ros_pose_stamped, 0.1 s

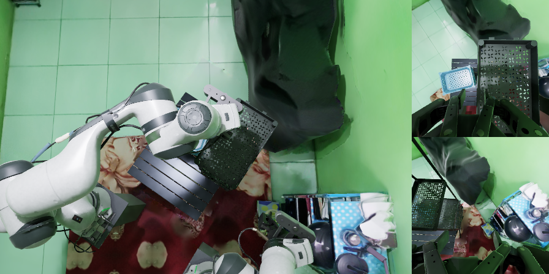R 354 -370 708, 48 -2 -88, -2 -100 1, 89. L 493 -18 806, 24 -3 -97, -3 -100 3, 44. Camera 283 -116 1766, 17 11 -98, 53 -85 0
right_pose: {position: {x: 0.3536, y: -0.3695, z: 0.7079}, orientation: {x: 0.968, y: -0.009, z: 0.250, w: 0.010}}
right_gripper: {position: 0.0892}
left_pose: {position: {x: 0.4928, y: -0.0181, z: 0.8064}, orientation: {x: 0.993, y: -0.015, z: 0.119, w: 0.014}}
left_gripper: {position: 0.0437}

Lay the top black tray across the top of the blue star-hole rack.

left_pose: {position: {x: 0.4944, y: -0.0196, z: 0.7993}, orientation: {x: 0.993, y: -0.015, z: 0.119, w: 0.014}}
left_gripper: {position: 0.0441}
